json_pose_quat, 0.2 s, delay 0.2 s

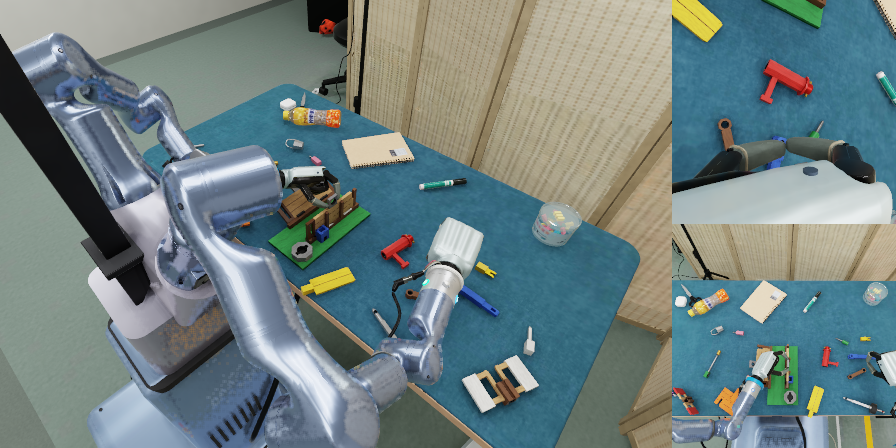R 377 -322 164, 29 49 -82, 89 18 43, 0, tips -6 84 129, -3 110 135, -12 86 85, -30 85 81, -49 91 78. L 379 -26 96, 3 -88 -48, 100 2 2, 30, tips -8 69 134, -6 123 142, 5 86 86, 23 87 81, 41 93 79. Camera -130 -521 780, 49 47 -73, 68 -73 0
{"right": {"position": [0.377, -0.322, 0.164], "rotation": [0.031, -0.565, -0.768, -0.299], "gripper": 0.000, "thumb": [-0.006, 0.084, 0.129], "index": [-0.003, 0.110, 0.135], "middle": [-0.012, 0.086, 0.085], "ring": [-0.030, 0.085, 0.081], "little": [-0.049, 0.091, 0.078]}, "left": {"position": [0.379, -0.026, 0.096], "rotation": [0.370, 0.606, 0.611, -0.351], "gripper": 0.030, "thumb": [-0.008, 0.069, 0.134], "index": [-0.006, 0.123, 0.142], "middle": [0.005, 0.086, 0.086], "ring": [0.023, 0.087, 0.081], "little": [0.041, 0.093, 0.079]}}

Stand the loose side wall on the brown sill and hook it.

{"right": {"rotation": [0.030, -0.565, -0.769, -0.299]}, "left": {"position": [0.389, -0.023, 0.095], "rotation": [0.366, 0.605, 0.614, -0.349], "gripper": 0.000}}
